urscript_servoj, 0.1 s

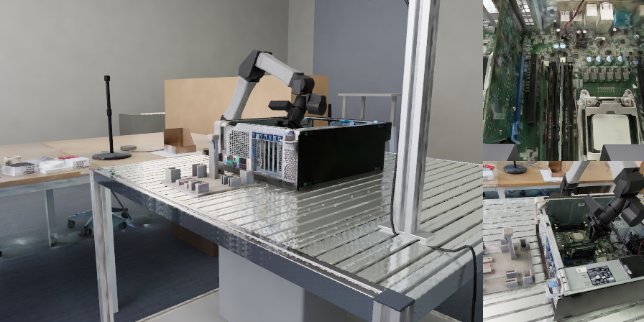R joints 41 120 93 -69 35 102, 332 203 67, 31 -48 -82, -86 -51 -2, 19. Camera 1677 -135 283, -98 12 -18, 12 99 0
servoj([0.7079, 2.0964, 1.6305, -1.2014, 0.6054, 1.7765])
rq_move(191)

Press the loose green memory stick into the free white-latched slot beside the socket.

servoj([0.7079, 2.0964, 1.6306, -1.2008, 0.6065, 1.7766])
rq_move(255)
